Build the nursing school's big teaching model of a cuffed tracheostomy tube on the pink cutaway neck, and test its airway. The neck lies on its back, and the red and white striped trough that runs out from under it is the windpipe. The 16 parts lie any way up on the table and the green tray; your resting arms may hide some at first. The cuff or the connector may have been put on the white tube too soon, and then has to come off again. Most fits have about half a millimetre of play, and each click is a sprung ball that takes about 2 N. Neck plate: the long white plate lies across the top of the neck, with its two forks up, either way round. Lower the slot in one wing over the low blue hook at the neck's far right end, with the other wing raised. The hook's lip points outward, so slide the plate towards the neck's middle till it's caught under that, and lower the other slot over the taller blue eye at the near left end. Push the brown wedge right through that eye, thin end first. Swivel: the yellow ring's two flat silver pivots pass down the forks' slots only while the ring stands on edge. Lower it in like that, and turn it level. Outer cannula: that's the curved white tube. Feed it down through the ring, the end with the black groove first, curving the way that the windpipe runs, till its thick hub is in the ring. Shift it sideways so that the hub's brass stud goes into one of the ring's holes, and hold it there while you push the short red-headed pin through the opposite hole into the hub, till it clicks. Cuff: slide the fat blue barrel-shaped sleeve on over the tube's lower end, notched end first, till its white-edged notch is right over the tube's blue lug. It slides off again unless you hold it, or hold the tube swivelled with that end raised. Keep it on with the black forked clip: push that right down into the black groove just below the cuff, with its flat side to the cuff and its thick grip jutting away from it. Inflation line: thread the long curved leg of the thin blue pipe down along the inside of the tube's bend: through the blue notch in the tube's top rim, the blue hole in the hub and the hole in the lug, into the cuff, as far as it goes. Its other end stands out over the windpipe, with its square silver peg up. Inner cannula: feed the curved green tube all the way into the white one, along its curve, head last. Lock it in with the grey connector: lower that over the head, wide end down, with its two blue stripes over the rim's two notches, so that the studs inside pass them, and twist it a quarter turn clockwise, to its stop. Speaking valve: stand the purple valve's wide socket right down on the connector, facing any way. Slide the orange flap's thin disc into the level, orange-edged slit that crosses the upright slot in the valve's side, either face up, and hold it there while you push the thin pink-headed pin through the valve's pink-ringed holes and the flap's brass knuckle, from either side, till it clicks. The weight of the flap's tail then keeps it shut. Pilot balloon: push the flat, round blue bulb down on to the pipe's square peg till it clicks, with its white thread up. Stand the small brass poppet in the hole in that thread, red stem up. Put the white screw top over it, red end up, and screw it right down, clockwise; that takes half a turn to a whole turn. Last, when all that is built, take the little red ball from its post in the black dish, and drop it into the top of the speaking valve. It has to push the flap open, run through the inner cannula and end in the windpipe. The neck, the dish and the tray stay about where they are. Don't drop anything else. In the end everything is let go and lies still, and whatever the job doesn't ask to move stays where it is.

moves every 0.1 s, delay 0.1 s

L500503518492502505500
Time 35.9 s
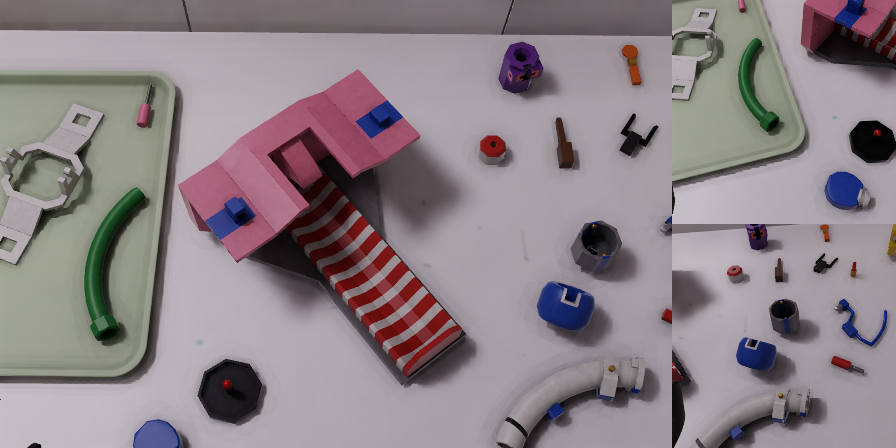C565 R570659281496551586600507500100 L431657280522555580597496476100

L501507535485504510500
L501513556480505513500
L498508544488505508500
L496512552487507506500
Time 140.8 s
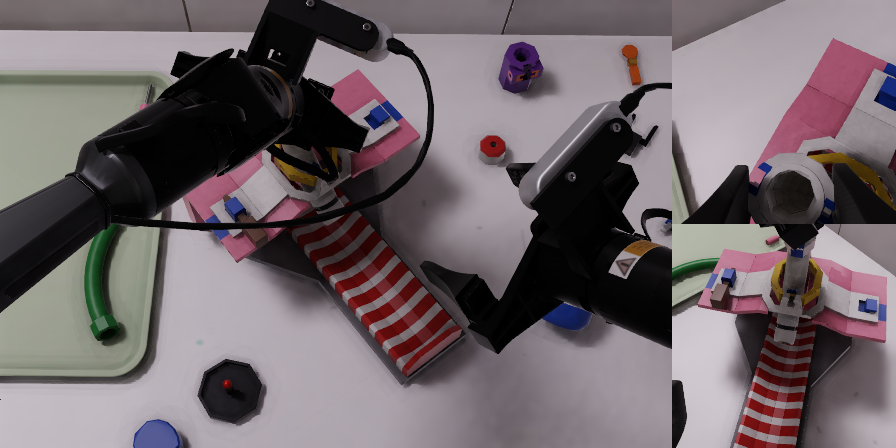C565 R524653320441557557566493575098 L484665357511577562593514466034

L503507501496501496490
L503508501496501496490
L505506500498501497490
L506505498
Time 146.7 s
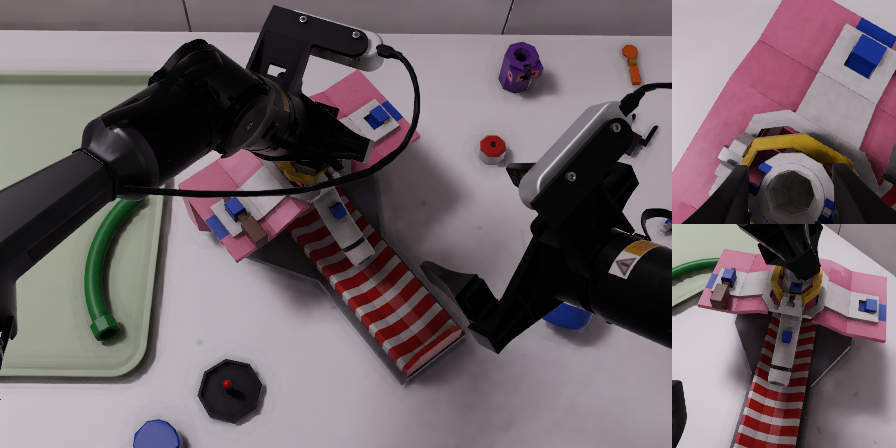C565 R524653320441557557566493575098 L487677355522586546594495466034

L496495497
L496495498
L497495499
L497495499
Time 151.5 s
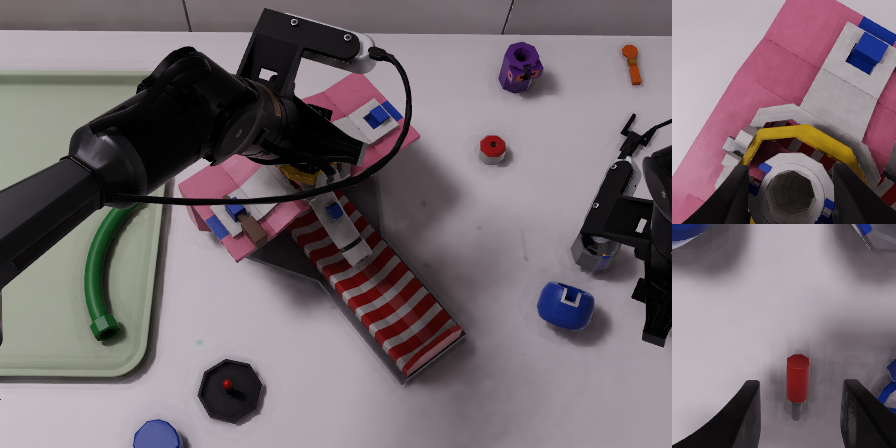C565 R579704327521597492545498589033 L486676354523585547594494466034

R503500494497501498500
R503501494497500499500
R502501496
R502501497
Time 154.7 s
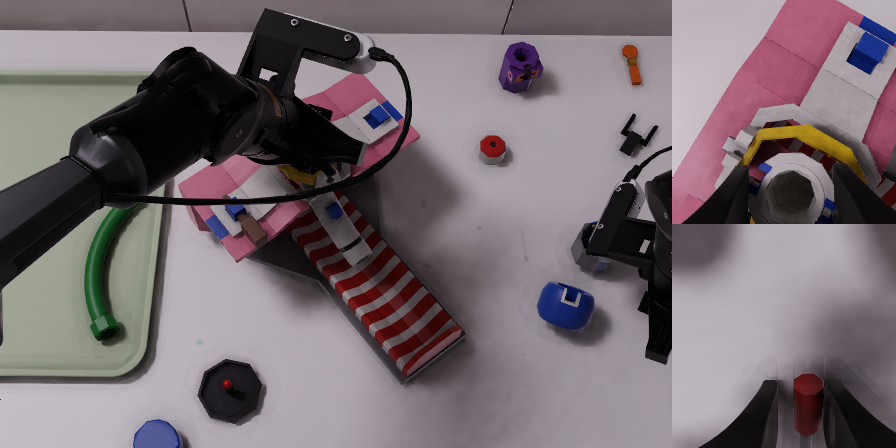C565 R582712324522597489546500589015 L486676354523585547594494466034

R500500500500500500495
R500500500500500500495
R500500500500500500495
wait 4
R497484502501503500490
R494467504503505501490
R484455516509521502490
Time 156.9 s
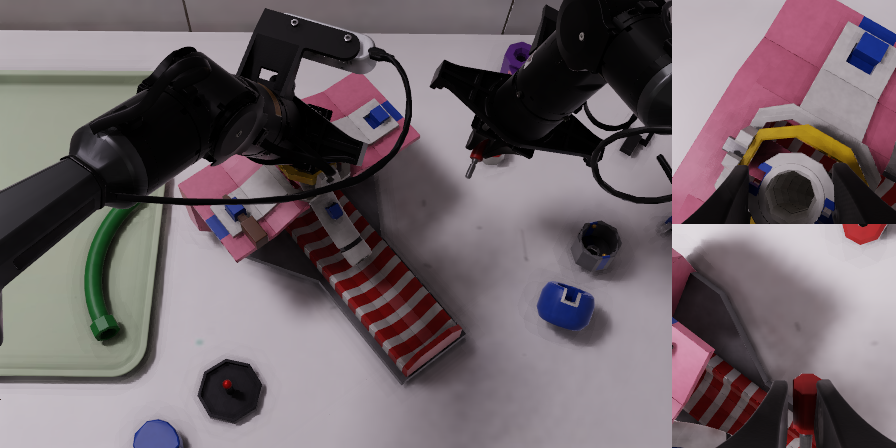C565 R529682355472595513589531467011 L486676354523585547594494466034

R424487528490532529490
R441495516494521520490
R457500504497512513490
R474497499500505507490
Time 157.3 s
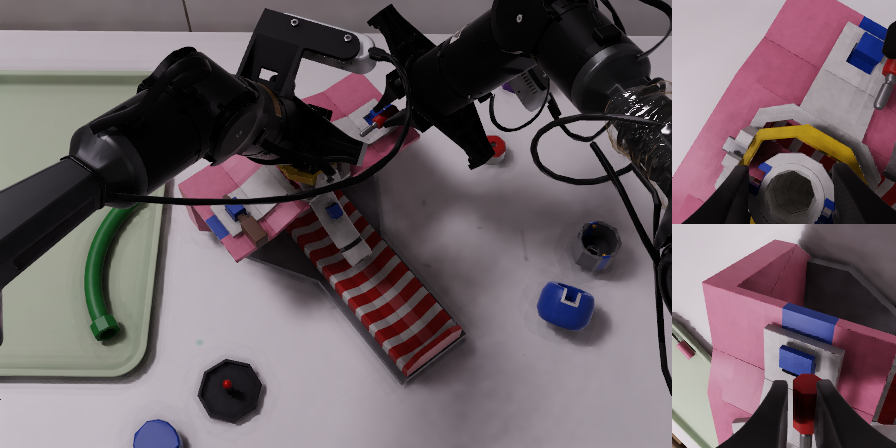C565 R505681363451586517557546432011 L486676354523585547594494466034

R486495499501502504490
R493495500
R495495500
R495495500
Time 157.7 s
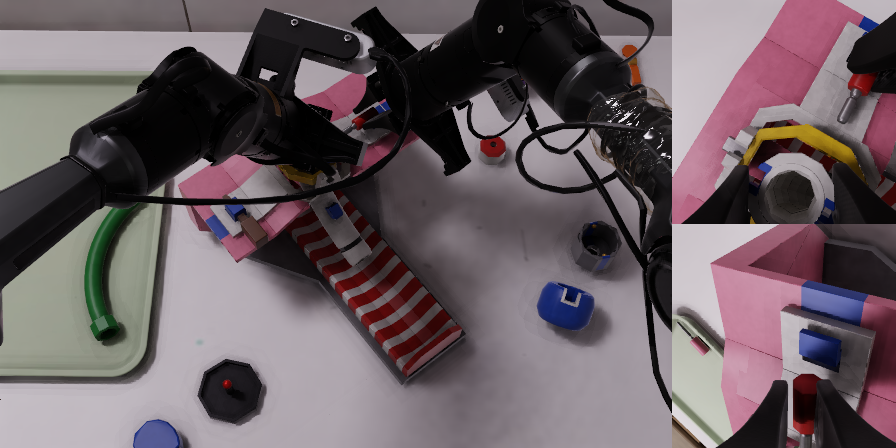C565 R501682363450584519554547430011 L486676354523585547594494466034

R495494500
R495495500
R496496500
R498496500
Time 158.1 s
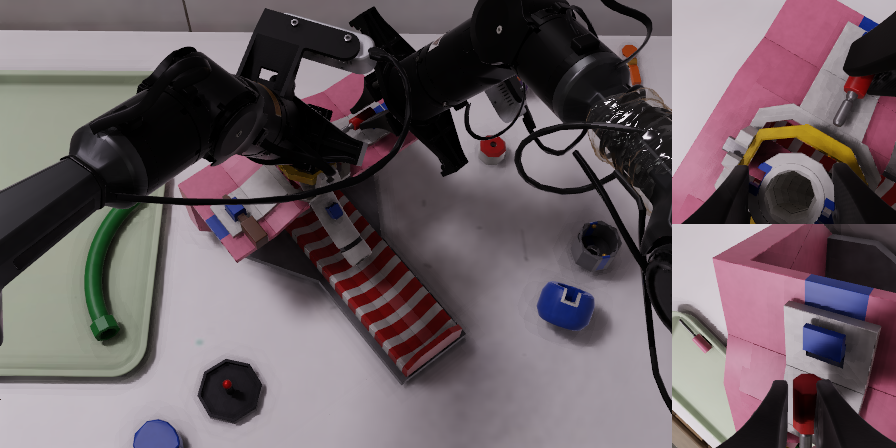C565 R500681362449584519553548430011 L486676354523585547594494466034

R499496501
R500497501
R500497501
R500497501
R500497501
R500498501
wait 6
R499499499
R497498498501501500490
R499499499
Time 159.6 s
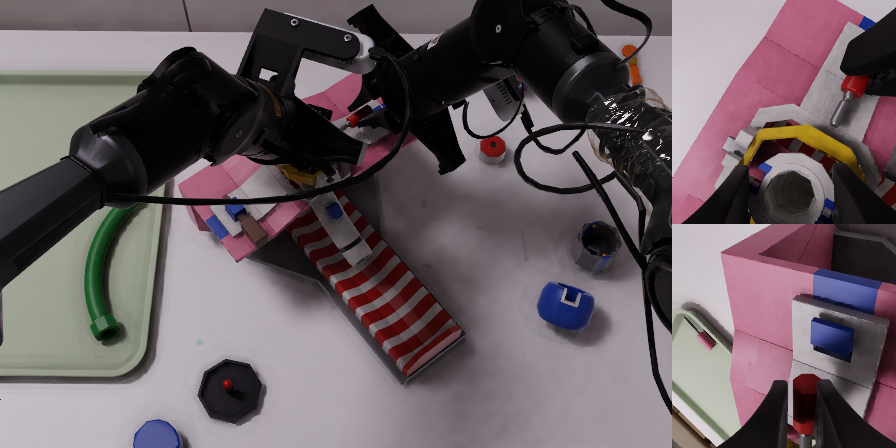C565 R500680363448583519553549430011 L486676354523585547594494466034

R501502499500500500490
R501505497
R499505496
R498505496
R498505495
R498505494
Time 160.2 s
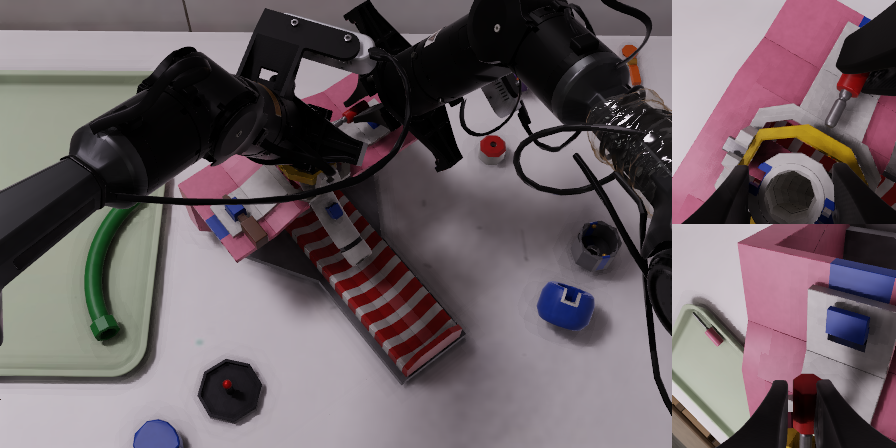C565 R499679363447582521552551431011 L486676354523585547594494466034

R497505494
R497505494
R497505494
R496505493
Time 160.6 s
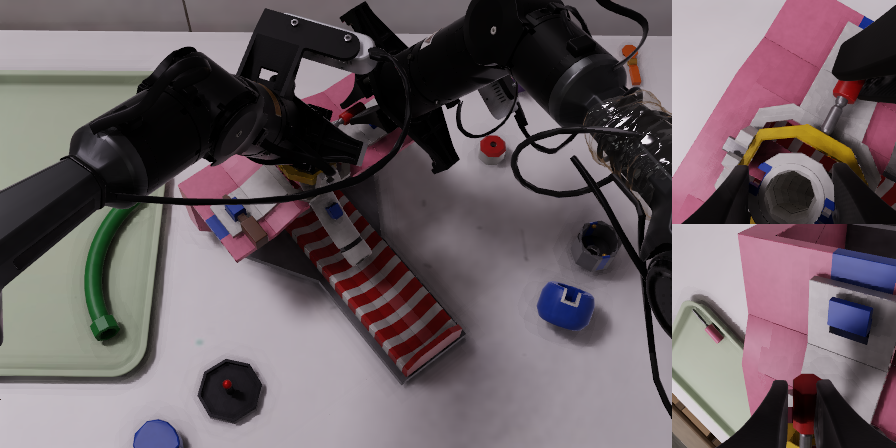C565 R498679362447582521552551431011 L486676354523585547594494466034

R496505493
R495505492
R493505491
R493506490
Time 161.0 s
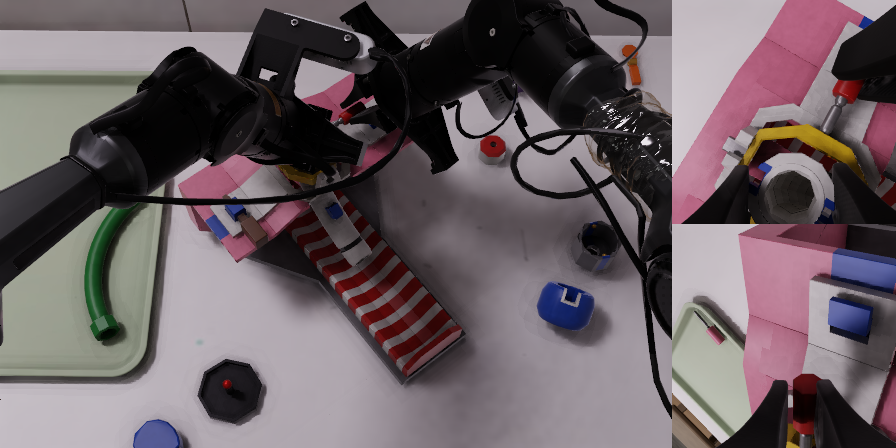C565 R498679362448582522552551431011 L486676354523585547594494466034

R492505489
R492505489
R492506489
R500500500500500500490
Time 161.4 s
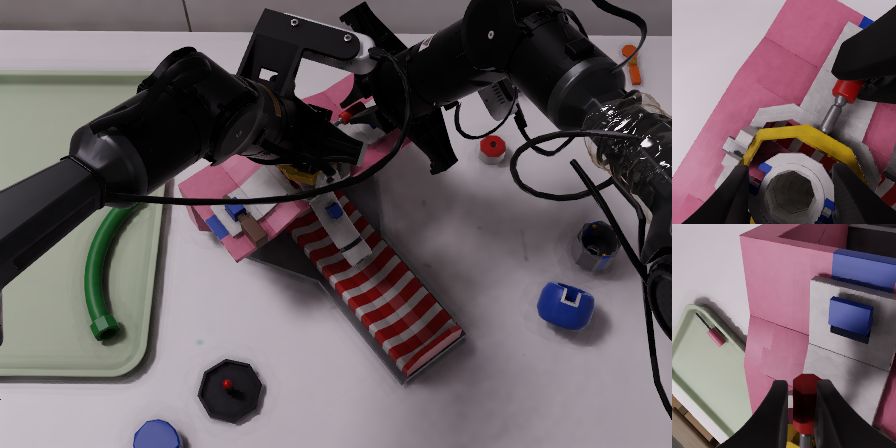C565 R498679362448582522552551431011 L486676354523585547594494466034

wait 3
R502502500
R504504500
R506505501499500500490
R505505500
R503506498
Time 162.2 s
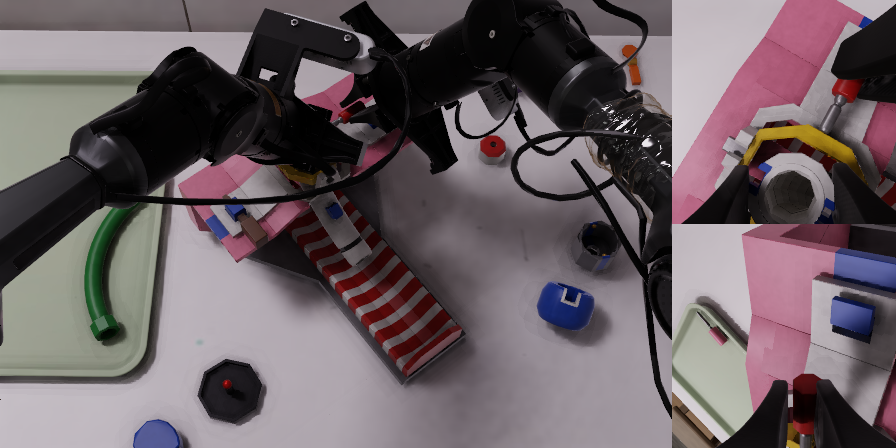C565 R498678362448582523551552431011 L486676354523585547594494466034

R503506498
R503506498
R504505499
R504505499
R504505499
R504505499
R503504499
R502503500
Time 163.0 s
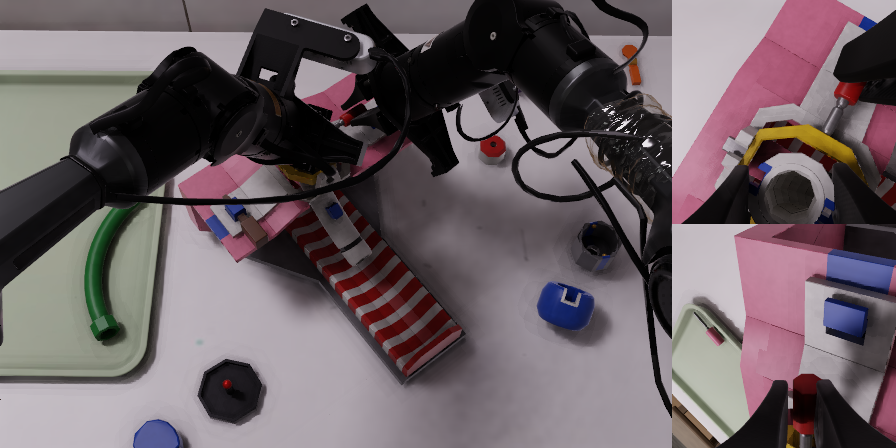C565 R498679362448582522551551431011 L486676354523585547594494466034

R501502500
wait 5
R500502500
hold
R499501499
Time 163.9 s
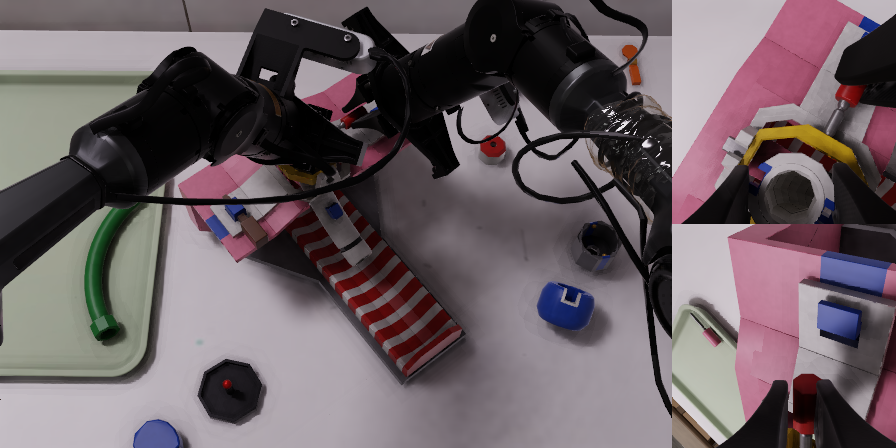C565 R498680362448583522552551431011 L486676354523585547594494466034

R498501498
R497500497
R497500497
R496499497
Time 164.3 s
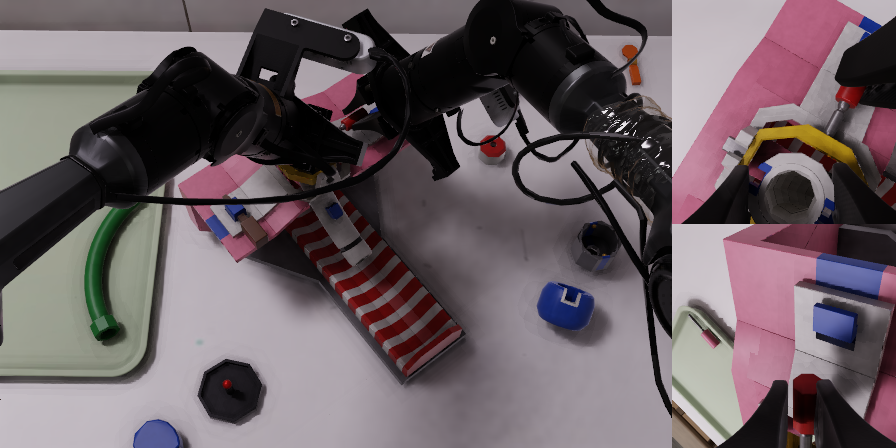C565 R499680361448583522552551431011 L486676354523585547594494466034

R495499497
R494499496
R493499495
R493499494
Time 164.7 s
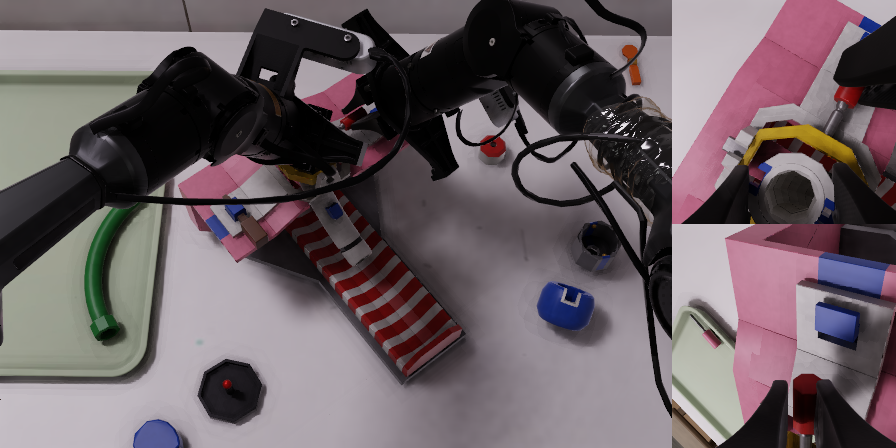C565 R498680362448582522551551431011 L486676354523585547594494466034

R493499494
R493499494
R493500494
R494500495
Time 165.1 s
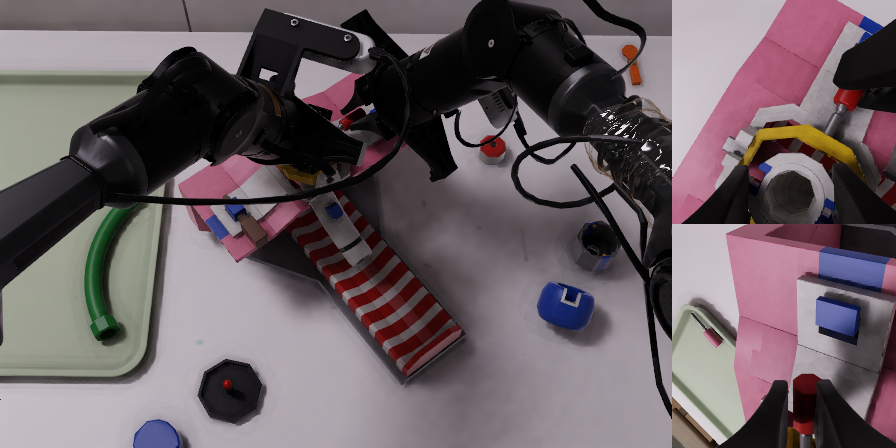C565 R498680361448582523551551431011 L486676354523585547594494466034

R494500495
R494500495
R495500496
R498500499
hold
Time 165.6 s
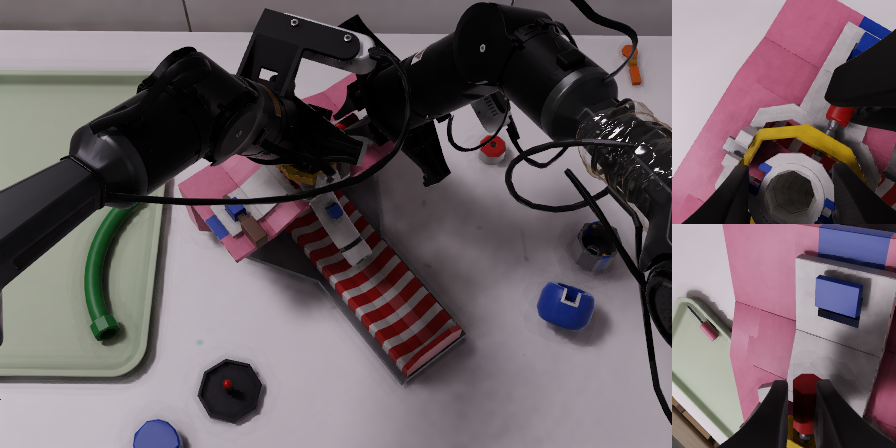C565 R496680360448582522552551431011 L486676354523585547594494466034

R502500502
R502500501
R502500501
R501500501
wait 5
R499500500
R498501498
R496500497
R495500496
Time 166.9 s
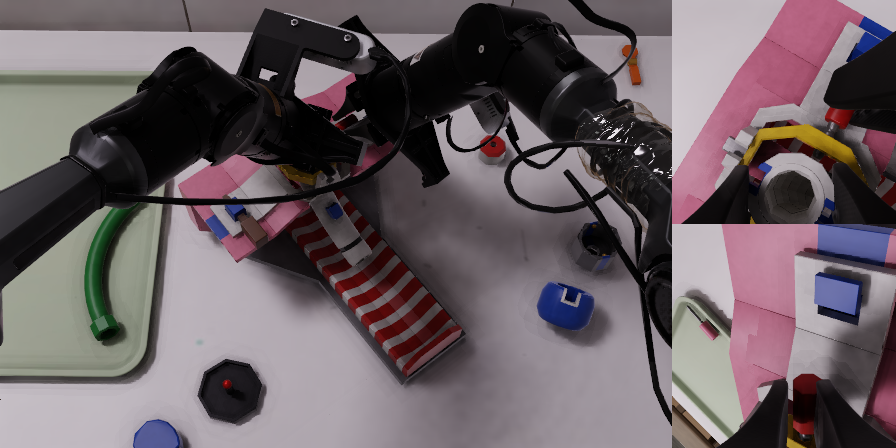C565 R496680360448583522551551431011 L486676354523585547594494466034

R494500496
R493501495
R492501494
R492500494
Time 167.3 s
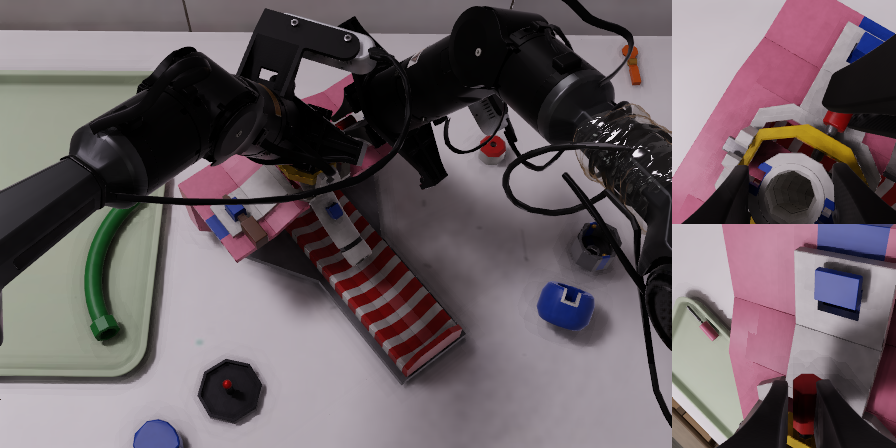C565 R496680359448583522551551431011 L486676354523585547594494466034

R492500494
R492500494
R491500493
R490500492
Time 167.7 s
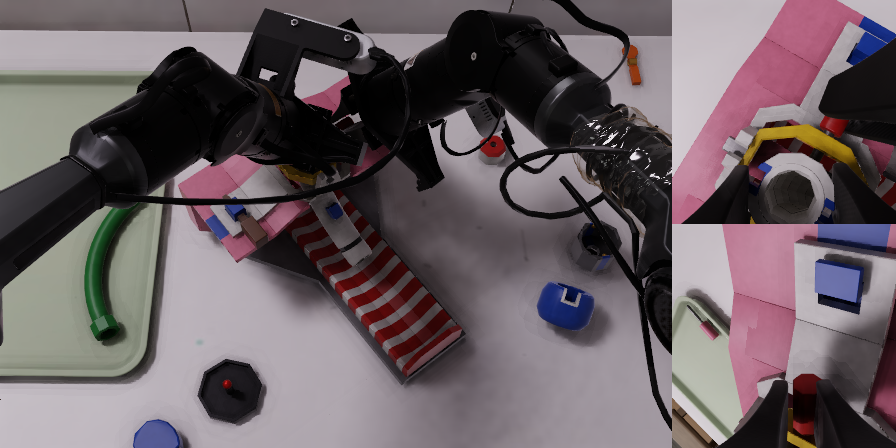C565 R495680359449583523551551431011 L486676354523585547594494466034

R489500491
R488500491
R488500491
R489500491
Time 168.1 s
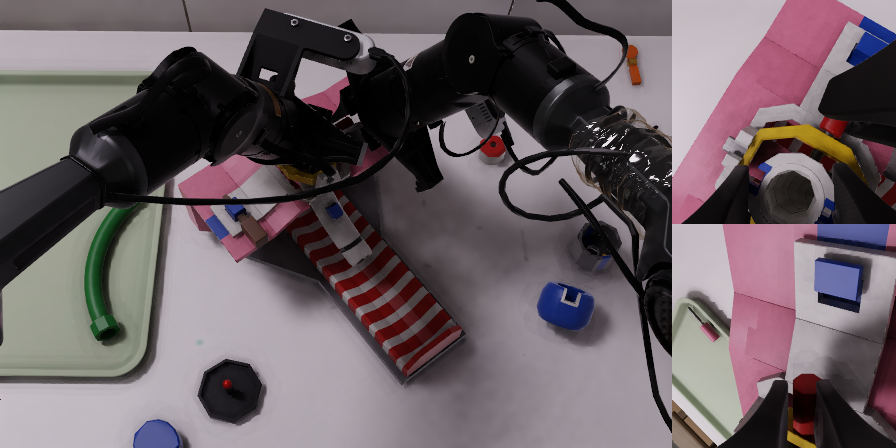C565 R495680359449583524551551431011 L486676354523585547594494466034

R489500491
R489500491
R489500491
R489500491
R491500493
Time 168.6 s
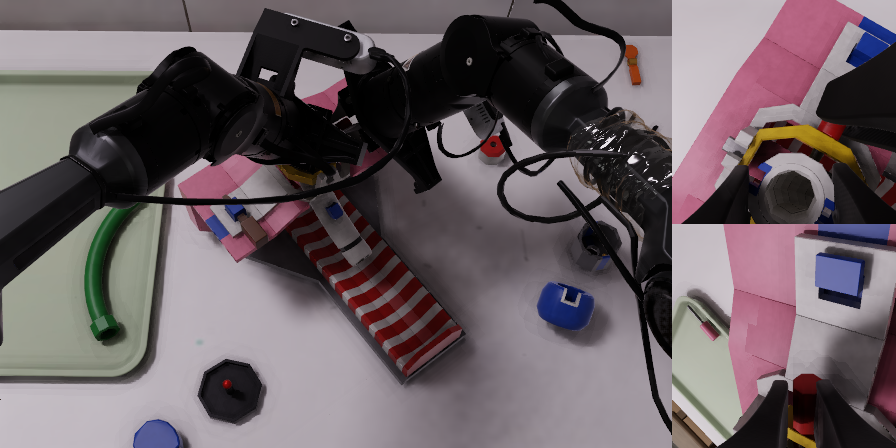C565 R495680358449583524551551431011 L486676354523585547594494466034

R491500493
R500500500500500500490
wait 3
R501500501500500500514
R502500502501500500508
R506497501
R514495504500502499500
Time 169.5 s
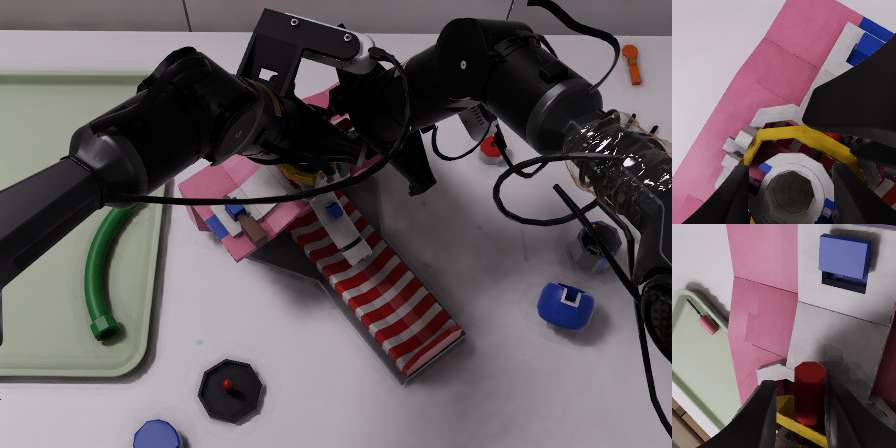C565 R493680357449583523552551432020 L486676354523585547594494466034

R515491503
R518488502
R517493502
R516498503
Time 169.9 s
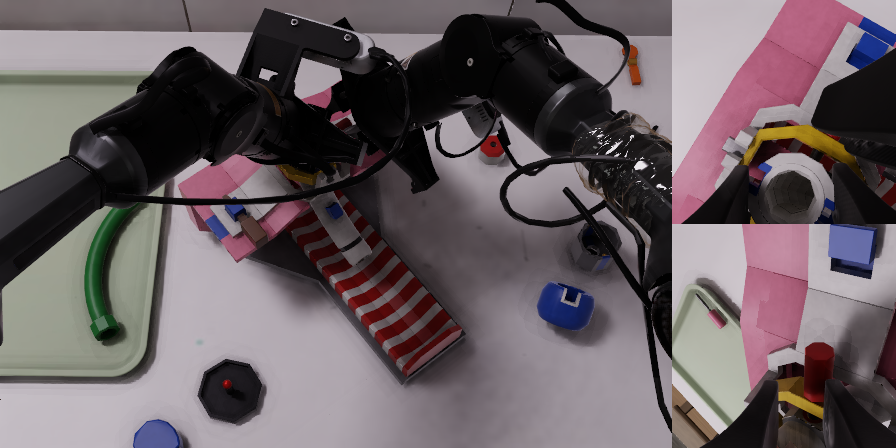C565 R494676357448582525551553432019 L486676354523585547594494466034

R515503504
R515504504
R515503504
R515503504
R512502504
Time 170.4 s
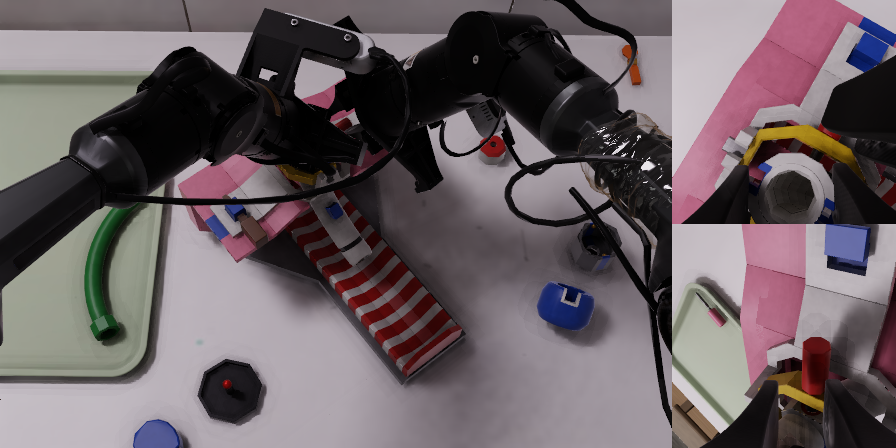C565 R495676357448582524551552431019 L486676354523585547594494466034

R507501502
R503501501
hold
hold
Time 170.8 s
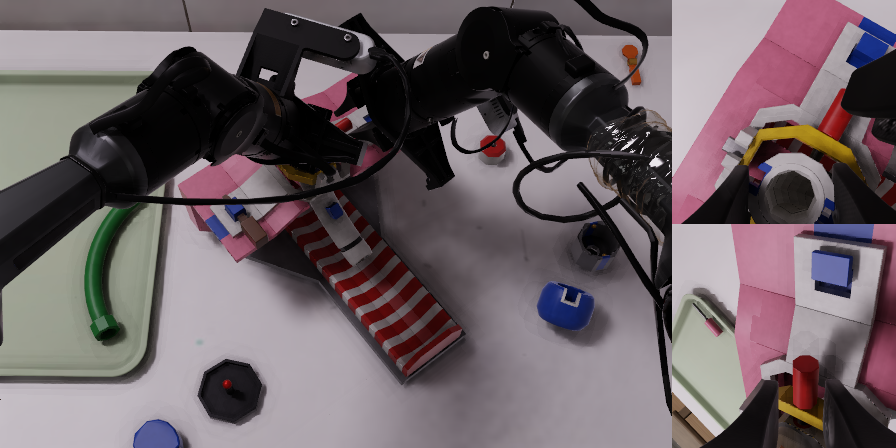C565 R497676357450583524551551431019 L486676354523585547594494466034

hold
L500500500498500498490
L500501500495501497490
L499501501494501495490
L498501500493501495490
L498501500492501494490
L498501500492501494490
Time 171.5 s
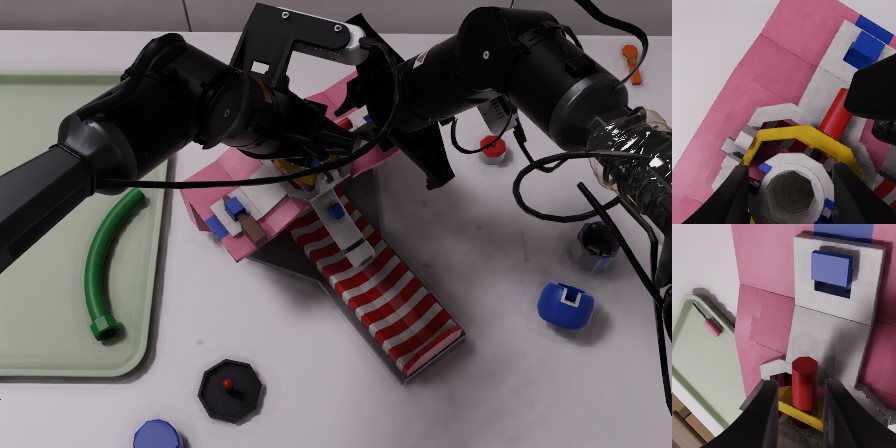C565 R497676357450583524551551431019 L486676355528586542593487465034

L498501500492501495490
L498501500492501495490
L499500499495501497490
L499500499497501498490
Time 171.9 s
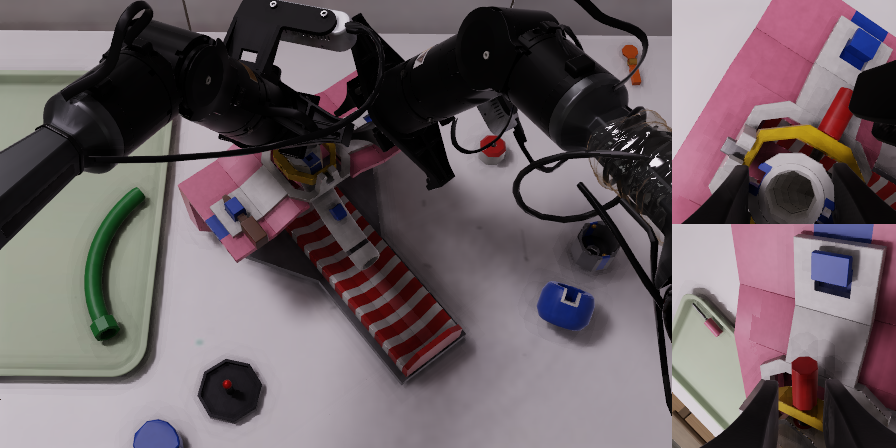C565 R497676357450583524551551431019 L485676355533588535592479466034

hold
hold
hold
hold
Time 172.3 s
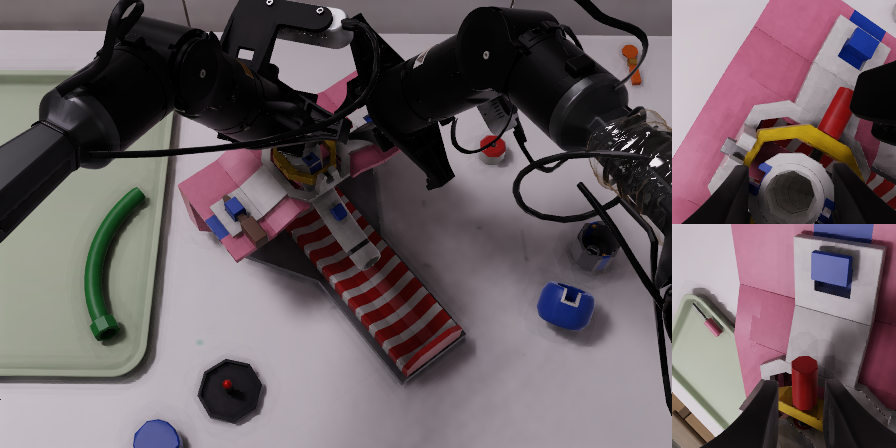C565 R497676357450583524551551431019 L485676355534587534591477466034

R515500496503506503500
R529500491505512507500
R538507479518512503527
R539512469529509498527
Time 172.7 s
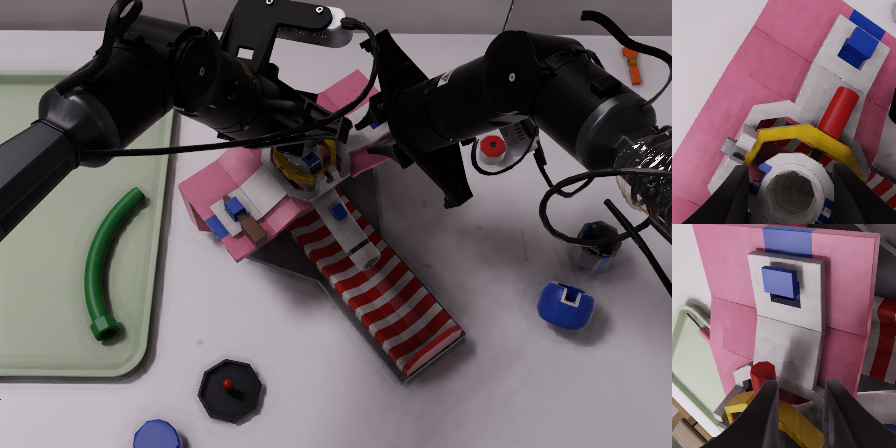C565 R504678353450582529545553428025 L485676355535588534591477466034

R540519461535501486540
R540523456537496477531
R532514460531493476516
R526506469523493478500
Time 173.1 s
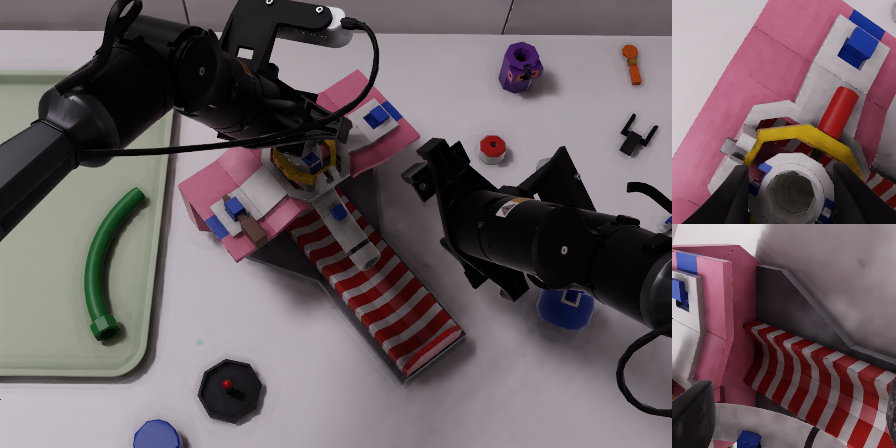C565 R517687337461574555554567449073 L485676355535588534591477466034

R529502463520494475500
R544510460518494469500
R557519460517493463500
R562523471513494463500
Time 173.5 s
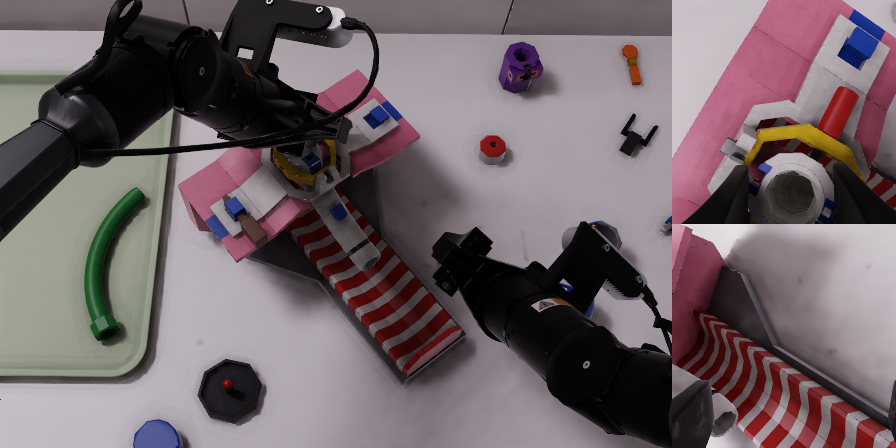C565 R528691322475570568576557468074 L485676355535588534591477466034

R561522479510495464500
R550515487507497470500
R541510491505498475500
R525506496503499484500
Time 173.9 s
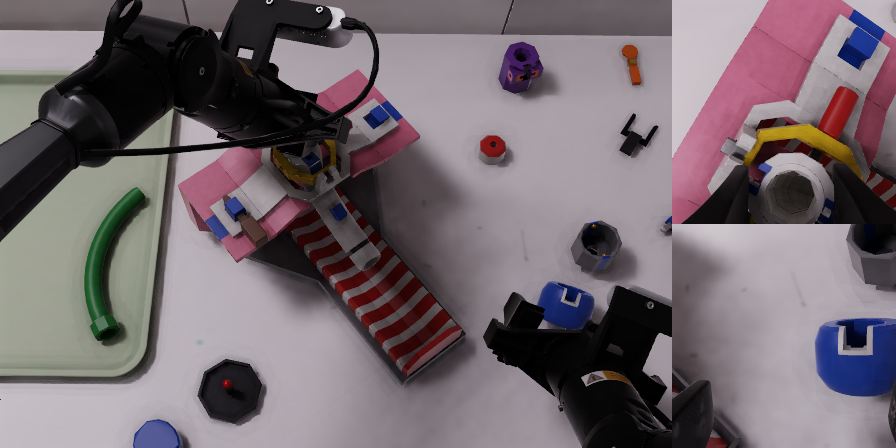C565 R546698314496568573593529478074 L485676355535588534591477466034

R514503498501499491500
R506501500501500495500
R504500500501500496500
R504500500501500497500
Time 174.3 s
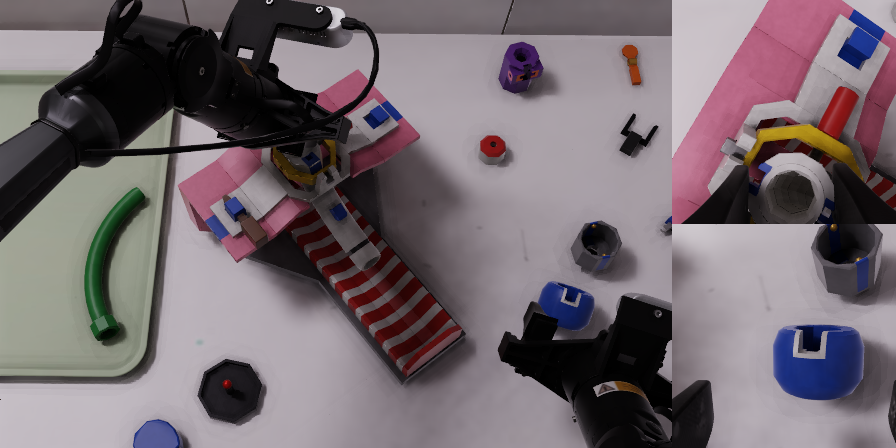C565 R549699313501567574595521479074 L485676355535588534591477466034

R504500501501500497500
R503500501
R502500500
hold
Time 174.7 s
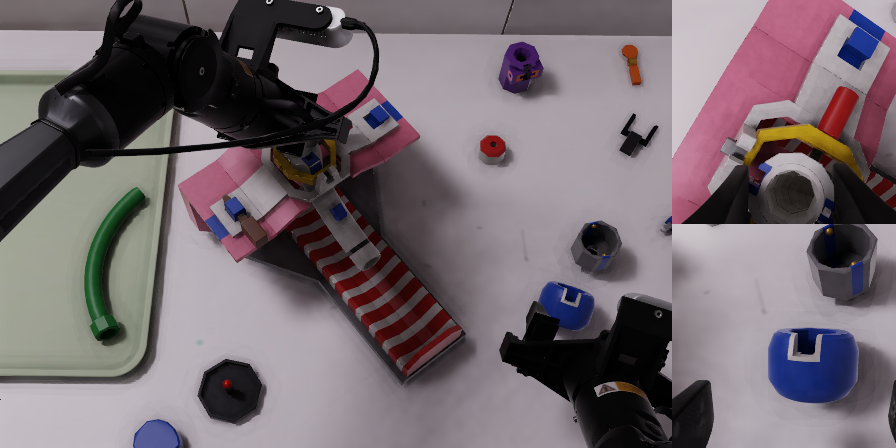C565 R550699314502567574596520479074 L485676355535588534591477466034

hold
hold
hold
R501511507
R501519513500501501500
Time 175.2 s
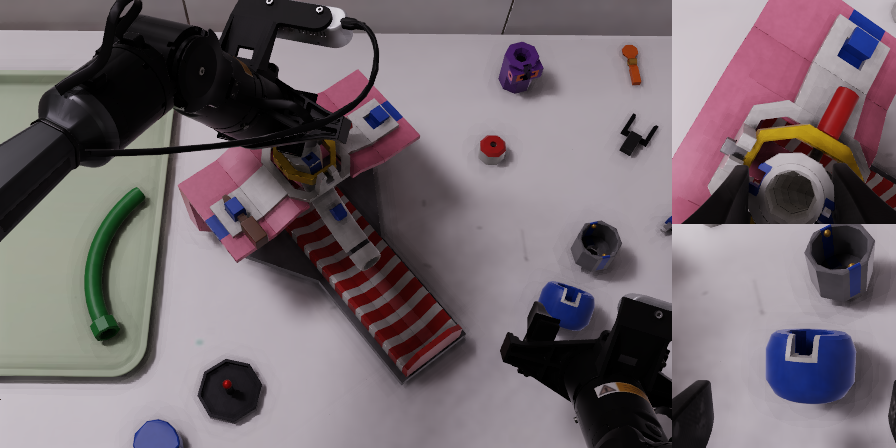C565 R551700314503567574596518480074 L485676355535588534591477466034

R500522516501502502500
R498514513502501503500
R498509513502501503500
R498507514501501503500
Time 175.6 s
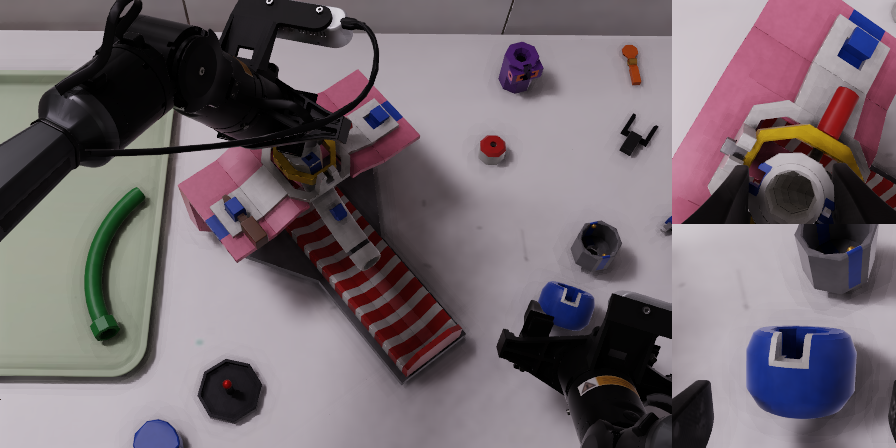C565 R551707317504567574596518479074 L485676355535588534591477466034

R498507514
R496505514502500503500
R496504513502500502500
R496501511502501502500
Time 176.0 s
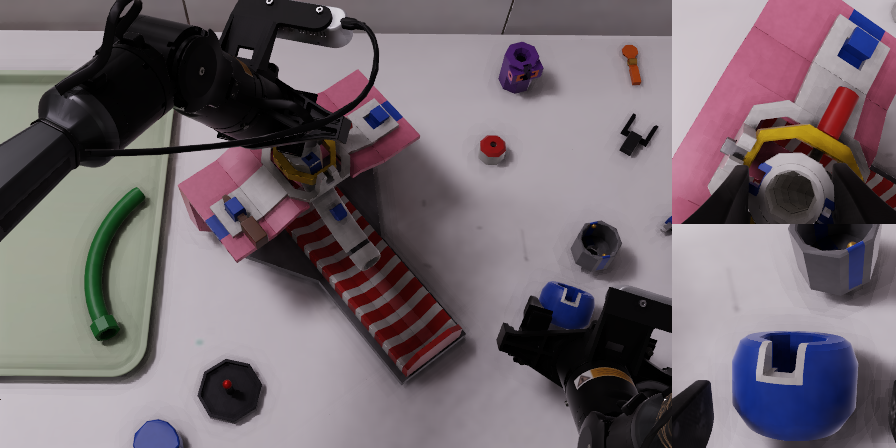C565 R552710319504568573596517478074 L485676355535588534591477466034

R496501511502501503500
R496501511502501503500
R497502512502501503500
R496501511502500502500
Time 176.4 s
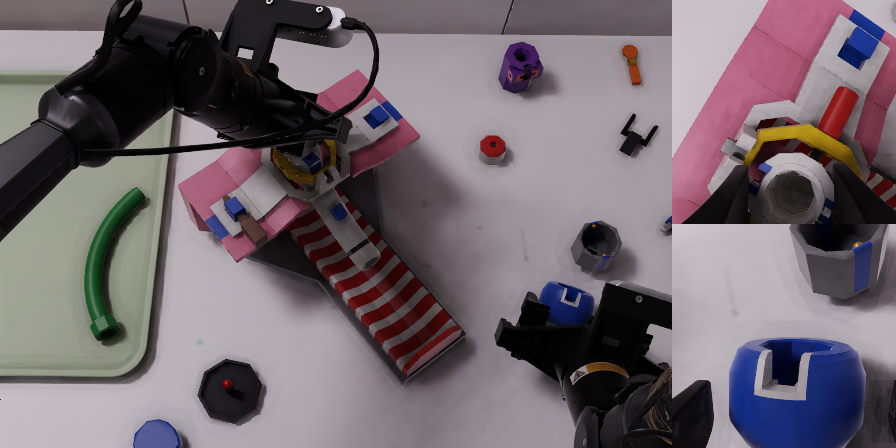C565 R552711321504568573596517478074 L485676355535588534591477466034

R496499509
R496497507502501502500
R497497506502501502500
R497497506502501502500
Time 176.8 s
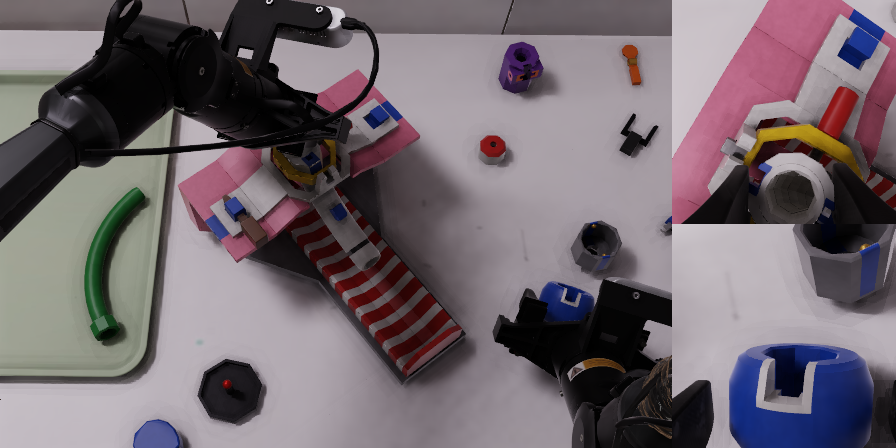C565 R552712322504568574596518479074 L485676355535588534591477466034

R498497506502501502500
R498497504
R499499503
R499499501
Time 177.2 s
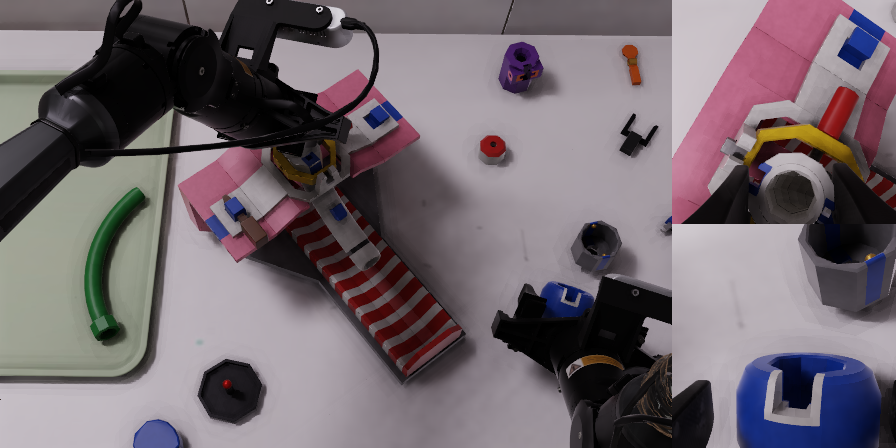C565 R551712323504567574596519478074 L485676355535588534591477466034

hold
hold
hold
R500500500500500501476
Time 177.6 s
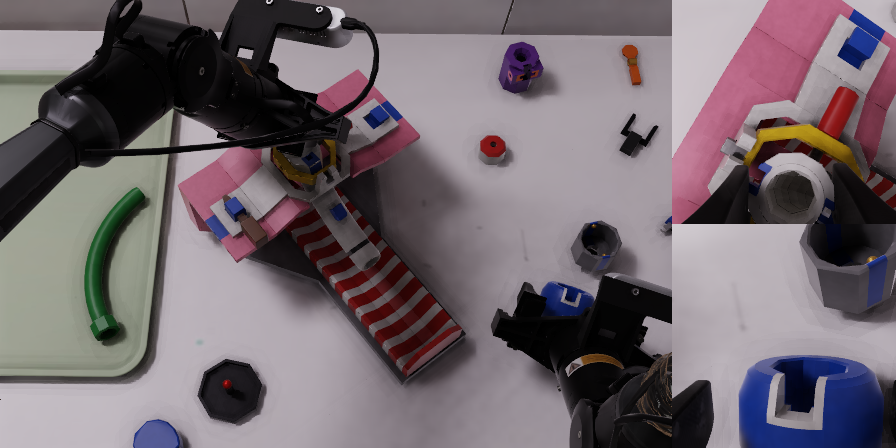C565 R551712323503567575596519478074 L485676355535588534591477466034

R500500500500500500476
R500500500500500500488
hold
hold
